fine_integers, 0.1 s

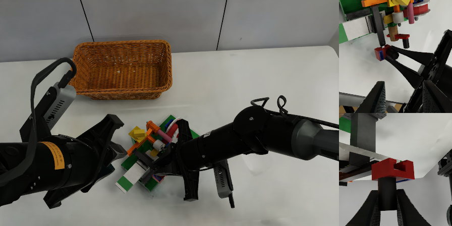R 197 16 135, 1 74 -68, -100 1 -1, 14. L 173 96 264, 36 -43 -83, 49 -67 56, 31. Camera -1 15 684, 52 -4 -85, -9 -100 0
19717,1608,13483,-17257,17315,7436,1361,17336,9586,26444,24400,8091,2859,3064

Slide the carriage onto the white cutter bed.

20025,2003,13080,-17303,17417,7489,0,17326,9595,26437,24408,8089,2857,3013
